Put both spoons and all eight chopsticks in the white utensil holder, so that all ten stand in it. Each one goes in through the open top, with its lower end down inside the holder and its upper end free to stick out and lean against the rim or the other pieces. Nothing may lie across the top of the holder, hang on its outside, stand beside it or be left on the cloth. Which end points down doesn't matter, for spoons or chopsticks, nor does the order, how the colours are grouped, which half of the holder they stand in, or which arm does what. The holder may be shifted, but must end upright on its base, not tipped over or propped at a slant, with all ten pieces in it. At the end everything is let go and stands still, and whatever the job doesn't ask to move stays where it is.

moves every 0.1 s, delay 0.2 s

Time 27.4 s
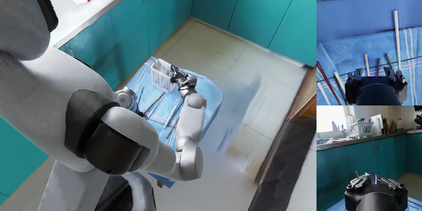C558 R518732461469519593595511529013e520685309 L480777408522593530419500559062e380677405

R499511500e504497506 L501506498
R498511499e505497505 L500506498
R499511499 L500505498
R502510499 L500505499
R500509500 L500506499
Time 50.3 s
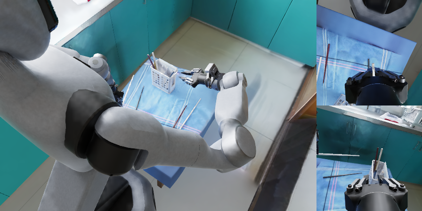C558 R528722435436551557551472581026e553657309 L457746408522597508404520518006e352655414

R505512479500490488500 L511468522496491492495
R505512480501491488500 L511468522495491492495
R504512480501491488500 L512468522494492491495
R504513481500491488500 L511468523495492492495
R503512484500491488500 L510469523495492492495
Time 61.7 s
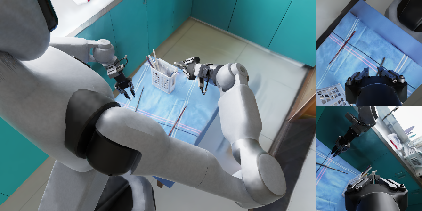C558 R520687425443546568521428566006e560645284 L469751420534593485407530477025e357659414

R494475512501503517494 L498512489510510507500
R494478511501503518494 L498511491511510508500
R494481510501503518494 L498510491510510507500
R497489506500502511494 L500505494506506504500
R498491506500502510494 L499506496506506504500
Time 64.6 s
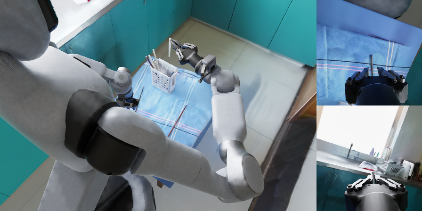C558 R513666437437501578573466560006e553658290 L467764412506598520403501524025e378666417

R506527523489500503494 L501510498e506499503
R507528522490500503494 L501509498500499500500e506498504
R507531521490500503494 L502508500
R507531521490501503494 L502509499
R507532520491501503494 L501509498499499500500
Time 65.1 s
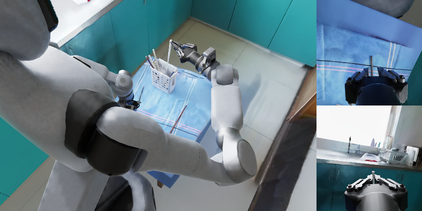C558 R514677446436510576573479565006e552660300 L467768412505598521403500522025e380666417

R506533518491500502494 L500509498
R506534516492501502494 L500509498
R506533515493501502494e489506524 L501509498
R505534512494500501494 L501510498500499500500e505500501
R506530512495501501494 L500510498e506499502
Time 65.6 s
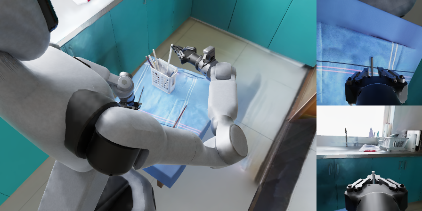C558 R516694456435520574574494567006e548662314 L468772413505598520402501521025e381667417

R506527510496501501494 L500509499
R503528507496500501494 L501508499
R503526504 L501508498
R503523503 L501509498
R502515501 L500506498
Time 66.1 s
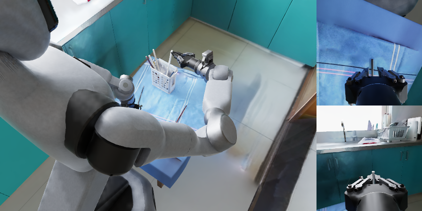C558 R517708461435523572574501567006e543664324 L468777413505598520402501520025e383667417

R501512500 L500505498
R501512500 L501506498
R501513500 L500506497
R501511500 L500506497
R501510499 L501506497
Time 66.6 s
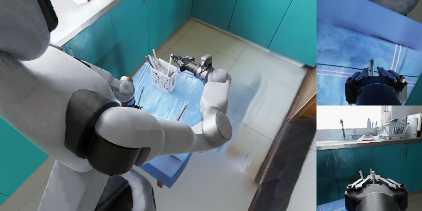C558 R517715462435524572574501567006e540665327 L468779413505598520402500520025e384668416

R501509500 L501506498
R500507500 L500504498
R500507500 L500505498
R501507500 L501507497
R501506499 L500506497
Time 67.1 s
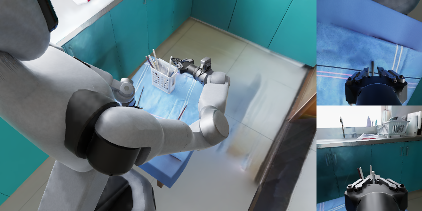C558 R517719462435524572574501567006e539666329 L468781413505598520402500520025e384669415

R501503499 L500503497
L500502498
L501501498
L501501498
L501501497
L501501498
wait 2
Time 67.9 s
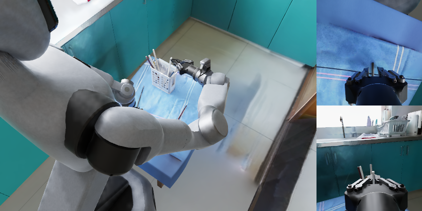C558 R517720462435524572574501567006e538666330 L468783413505598520402500520025e385669415

hold
R501500500500501500520 L500500499500500500475
R501500500500501500520 L500500499500500500475
R502493497500499498516 L500500499500500500485
R505486494500498497505 L500500500500500500495
R507484484500496493500 L500490501500500499495
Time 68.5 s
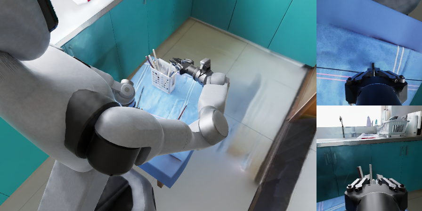C558 R517720461435524572574500567022e539665328 L468783412505598520402500520006e384669415

R505487474500494490500 L500481503500499499495
R502493472501493490500 L501470508499497498495
R498497475501493491500 L504464512498496496495
R496501478501494492500 L503465513499496496495
R497502478501494491500 L503466514499495495495
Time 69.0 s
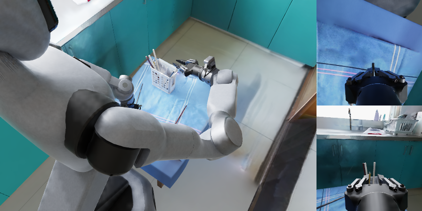C558 R520715451433534567568490573024e547662319 L467776413506598519402502518006e381667417

R497504476500493491500 L504465513497494494495
R497502480500494492500 L504469515498494495495
R497504478501493491500 L505469515498494494495
R497506474501492489500 L504467514497493492495
R498508471501491487500 L505464519497492491495
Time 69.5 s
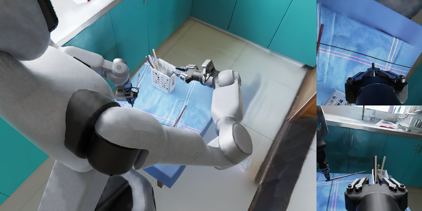C558 R520718439432544559557480580024e551658311 L468760419512598516401511508006e373660420

R497508472501491487500 L506464517496492491495
R496508474501491488500 L506464518496492491495
R496509475501491488500 L506464519496493492495
R497510476501491488500 L507464519496493492495
R496510476501491488500 L507464519495493491495
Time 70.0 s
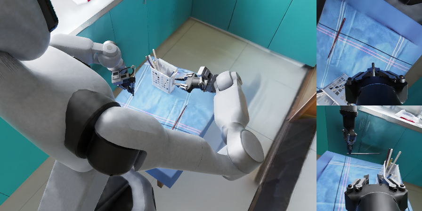C558 R520723425436559549538469587024e556654303 L470744427524596510403525493006e363653421

R496511477501491488500 L506465519495493491495
R496511478500490488500 L507465520495493491495
R496511479500490489500 L508465518495493491495
R496511480501490489500e500499490 L508465520494493491495
R497513480501491488500e500500490 L508466519494494491495
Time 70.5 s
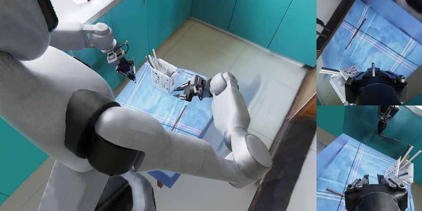C558 R520730413443572539515462591024e558650297 L473727434538592504410538478006e355647421

R495513481501491489500 L507466522494493491495
R495513482501491489500 L507466521493493491495
R495514482500490489500 L508466521492493491495
R494514483500490489500 L509467521492493491495
R495513484501490489500 L509467522492493491495
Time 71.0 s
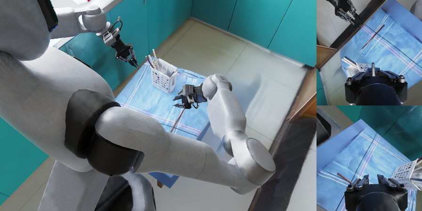C558 R520737403455583531491460591024e559649293 L478711442552585497420547462006e351642421

R496512486501491490500 L509467521491494491495
R496513486501491490500 L510467522490494491495e503504500
R495513487501490489500 L510468522490493491495e505506500
R494513486501490490500 L511469520489493491495
R494513488501490490500 L510470519489494492495
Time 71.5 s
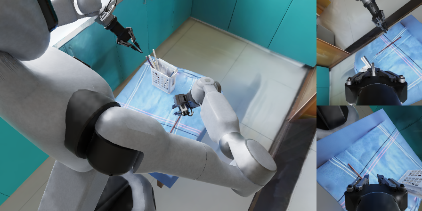C558 R520745396468591526467464587024e559648292 L483694451566574489434551446006e351642421

R495513488501491490500 L512469520489494492495
R494513489501491490500 L513467520488493491495
R492513490501490490500 L513468520487493491495
R492512491501490490500 L512471519487493492495
R492511491501490490500 L513472519487493492495
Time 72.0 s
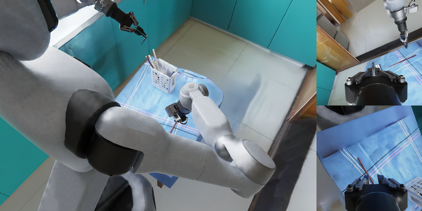C558 R520751390483596523446471579024e559649292 L489679459578559482448547428006e355644423

R493511491501490491500 L512474517487493492495
R492511492501490491500 L512476516486493492495
R493511493501490490500 L511479515486493493495
R491510494501490491500 L510482513486494493495
R493506495501494495500 L506488509492496495495
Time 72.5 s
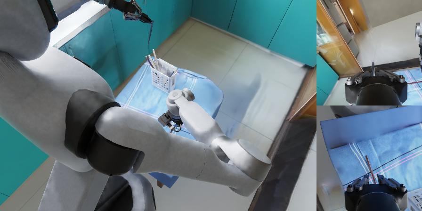C558 R520757387498597524428482567024e558650294 L495666466588543480464533413006e360648424

R494506496501495495500 L504492508492495496495
R496506497501493493500 L505490507489495495495
R492506496501493495500 L505492506491496496495
R493505497501494495500e496507500 L504494506492496496495
R495505498501495495500 L504493505491495496495
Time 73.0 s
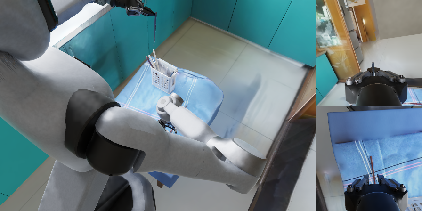C558 R519760385508596526419491557024e557652296 L499660470593530480474518405006e363651423

R492505498501494495500 L504495505490495496495
R495504498501496496500 L502496503494497497495e504509495
R493505498501496497500 L502496503494497497495
R495506499501495496500 L503495505492496496495
R494505498500496497500 L503496503494498497495
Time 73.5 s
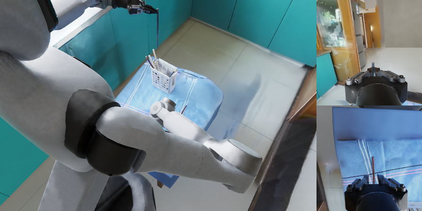C558 R518763384515595529413499550024e555655296 L501658473596522484482506402006e365655421

R496503498
R498501500 L499498501
R498500500 L499498501
R497500500
R497500500
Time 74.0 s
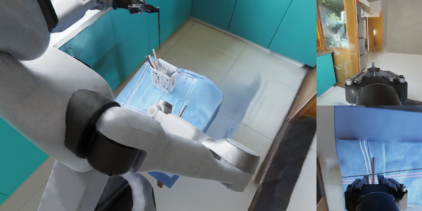C558 R517764384517594530411502546024e555656297 L502657474597518485485500401006e366657420

R498500500
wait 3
R499503500 L500507500
R498507499 L501515500
R499509499500501500500 L501527499
R500510499 L501535498
R500509500 L500539498
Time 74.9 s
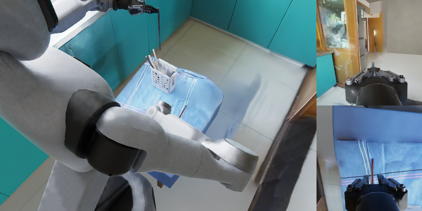C558 R516765384517594530411501546024e554657298 L502660474597517485485501401006e366658420

R500509499 L500540498
R500509499 L500541499
R500510499 L501541499
R500510500 L500540499
R500509500500501500500 L500540498
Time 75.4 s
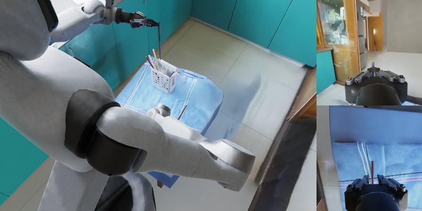C558 R516770384517594530412501547024e553659298 L502678474597517485484501401006e369662417

R500509500 L500540499
R500509499 L500539499
R501509499 L500537499
R501509500 L500535499
R501509500 L500532499
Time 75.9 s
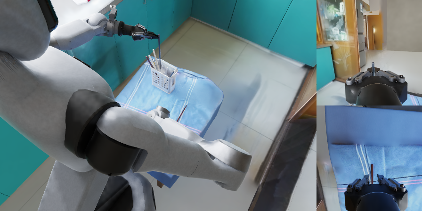C558 R515774383517594530412501547024e551661299 L502695474597517485484501401006e374667415

R501509500 L500530499
R501509499 L500526499
R501509500 L500524499
R501506500 L500515500
R501506500 L501513500
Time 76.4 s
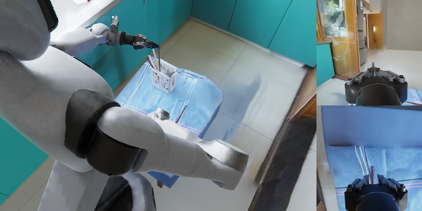C558 R515778384517594530412501547024e550662300 L502709473597517485485500401006e379669414

R501506500 L501512500
R501506499 L500512499
R501505500 L500510499
R501505500 L500509499
R501506500 L501509498
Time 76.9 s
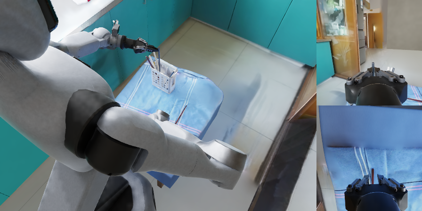C558 R515780383518594530412501547024e549663300 L502715473597517485485500401006e383670414

R501504500 L500507499
R501505500 L501507499
R501507500 L501508499
R501506500 L501506499
R501503500 L500503499
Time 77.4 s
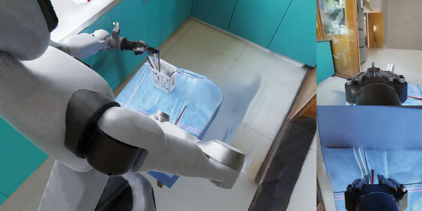C558 R515783384517594530412501547024e549664301 L502719473597517485485500401006e386671414

hold
hold
hold
R501500500500501500475 L500501499501500501525
R501500500500501500475 L500500499501500501525
R500500500500500500485 L496493500500499500520
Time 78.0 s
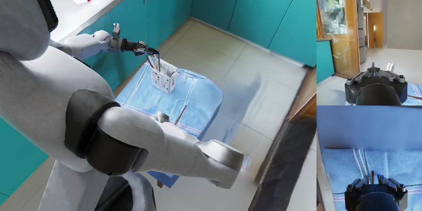C558 R515784383517594530412501547024e548664301 L503720473597517485485500401006e387671414

R500500500500500500494 L493487501499499501505
R500490501500501501494 L489484502500498502500
R500481502501501501494 L487484503501497502500
R501470508503503503494 L486489500500497502500
R500464511504505506494 L486491500500497502500
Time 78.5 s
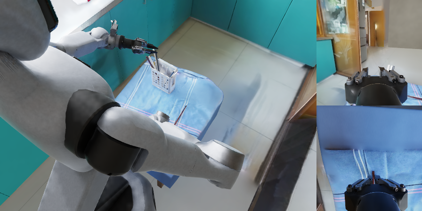C558 R515782383517594530412501548006e549664300 L499715474597520487487500401030e379670413

R501470511504504505494 L490493499
R501470512505506507494 L488493500500497502500
R499467513506509510494 L486493502499496503500
R502462517508509511494 L483493501500496503500
R499462517508508511494 L484492501500496503500
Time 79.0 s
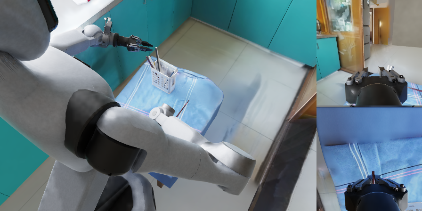C558 R514768387509594534418488556006e553658295 L493712474597524493493498400030e368669410

R500463516508508511494 L484494500500496503500
R499463518508508512494 L484493501500496503500
R501464517508508512494 L485494500500496503500
R501463517508507512494 L485494500500496503500
R500464516508507512494 L485495500500496503500
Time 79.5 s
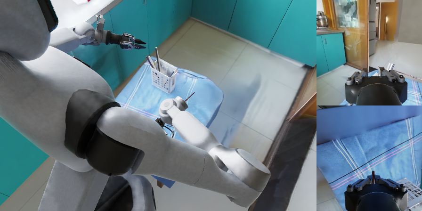C558 R513753394497590544431466564006e557652287 L485709476596528499500497400030e358666408

R500464516508506512494e500493483 L485495500500496503500
R499465516507506513494 L486495500500496503500
R499465515507505514494 L486495500500496503500
R499464516507505514494 L486495500500495503500
R500466515506505513494 L486495500500495503500
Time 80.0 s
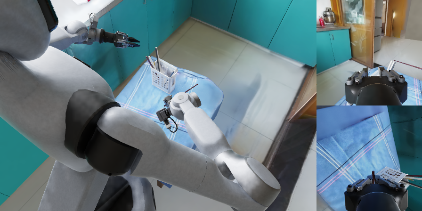C558 R512733403481580557452441565006e558647279 L476707477594534507509497400030e348661404

R499465515506504514494 L487495499500496503500
R499465515505504514494 L487495500500495503500
R502467515505504514494 L488496500500495503500
R500466516505503515494 L488496499500495503500
R502466516504503515494 L488496499500495503500
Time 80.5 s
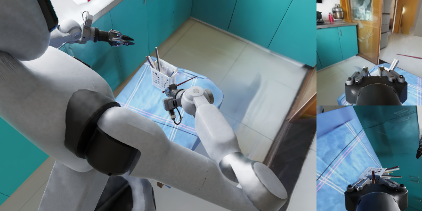C558 R509716410466566567475425562006e559644276 L469705478591539515518497402030e340656401

R501465517504503515494 L488496499500495503500e488494491
R502465518504503516494 L489496499500495503500e489494491
R500465518503503516494 L489495500501495503500
R500467517503503516494e497509505 L489495500501495503500
R498468516503502517494e496511505 L490496499500495503500
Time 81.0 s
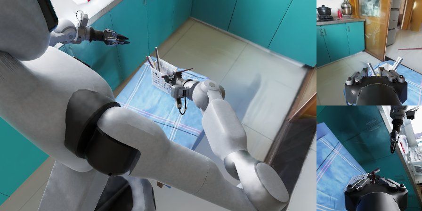C558 R508700418452550572502418558006e559644276 L463703478587543524528497404030e334652397

R499474514501503517494 L491497498500495503500
R499475514501503517494 L491496499500494503500
R498478513500502518494 L491496499500494503500
R498481511500502517494 L491496499500495503500
R500489507500501510494 L495497498500497502500
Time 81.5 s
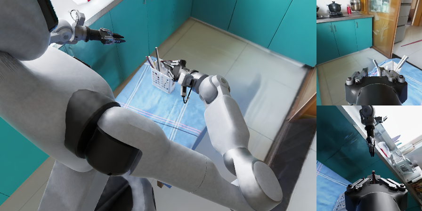C558 R506685425444533576527421555006e558647279 L458702479582547532537499407030e329648395

R499491506500501510494 L496497499501497502500
R498490507500502513494 L495498499501496502500
R498492506499502511494 L495498499500497502500
R499493505499502510494 L495498498500497502500
R499492505499502510494 L495497500500497502500
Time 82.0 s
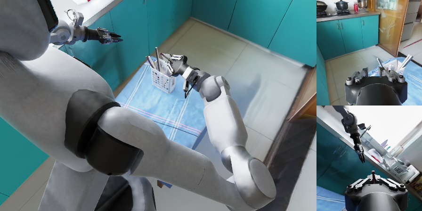C558 R504678430439517577549432554006e556651282 L454701479577550539545500411030e327645393

R499495505499501511494 L496497498500497502500
R499496503500501508494 L497497500
R499497503499502507494 L497498499500498501500
R499494505499502510494 L494498500500497502500
R499495504500501507494 L496498499
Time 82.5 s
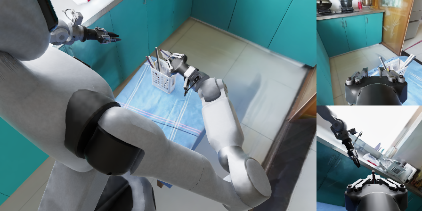C558 R504676432439509579562442554006e555654283 L452700479574552543549501413030e325644392

L499498499
hold
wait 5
R503503506496500502494
R506507512493500504494
R510511520490500506494
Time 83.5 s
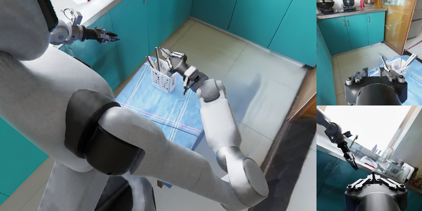C558 R504675433440505580567448554006e554656284 L450700479572553544551502414030e324643391

R512517524488500507494
R514521526487500507494
R515523526487500507494
R515525525488500507494
R514527525489501506494
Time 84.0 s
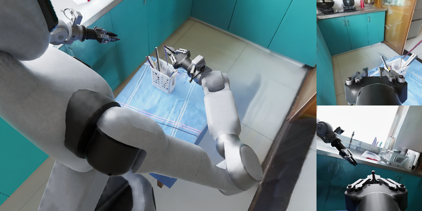C558 R508682443438513578572468562006e553658295 L450700479572553544551502414030e324643391

R513529522489501505494
R512528520490500505494
R512527518491500505494
R510528517492500504494
R508528514493501503494
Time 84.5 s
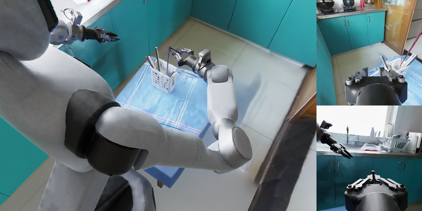C558 R514694454436520574574488566006e550660310 L450700479572553544551502414030e324643391

R507526512494501503494
R506525509495500502494
R505523508496500502494
R504521505
R502521503
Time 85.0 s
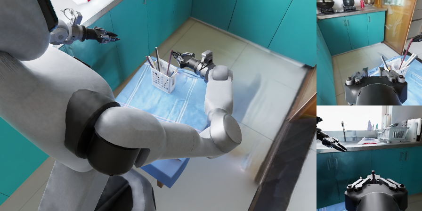C558 R516707460435524572574499567006e546662322 L450700479572553544551502414030e324643391

R501513502
R500512501
R500512500
R499511500
R499510499
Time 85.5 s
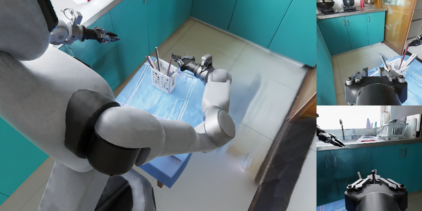C558 R517714462435523573575501566006e542663327 L450700479572553544551502414030e324643391

R498509499
R498510499
R498507499
R498508499
R498509499
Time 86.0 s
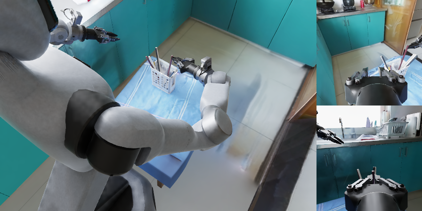C558 R517717462435524573575501566006e541664328 L450700479572553544551502414030e324643391

R498507499
R499505499
R499503499
R498502499
R498501499
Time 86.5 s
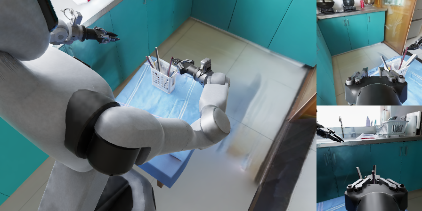C558 R517720462436524573575501566006e540664330 L450700479572553544551502414030e324643391

R498501499
hold
hold
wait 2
R500500500500500500525
R501500500500500500525
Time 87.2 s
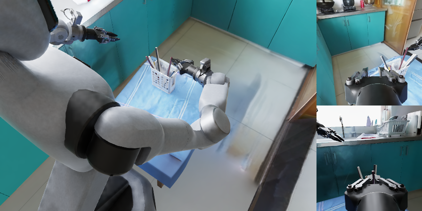C558 R517720462435524572575501567006e540664330 L450700479572553544551502414030e324643391

R503492497499500500520
R505485494499500500506
R511477490
R514472486
R515474485501501501500
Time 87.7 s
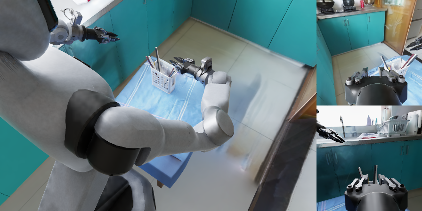C558 R518717460435525571574502567029e542663326 L450700479572553544551502414030e324643391

R513478487
R509483489
R509485491
R507489493
R505491495501500500500
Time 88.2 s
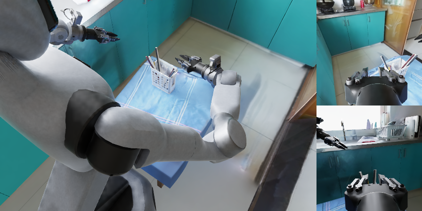C558 R524707453435525572575502567029e548660317 L450700479572553544551502414030e324643391

R502495498
R501497499
hold
R502498500
R502499501
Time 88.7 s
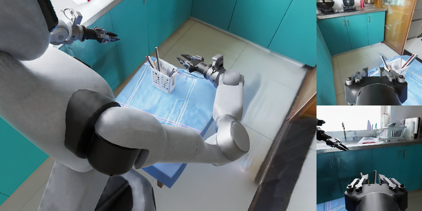C558 R525704451435525572574501567029e550660314 L450700479572553544551502414030e324643391

R502499501
hold
hold
hold
hold
hold
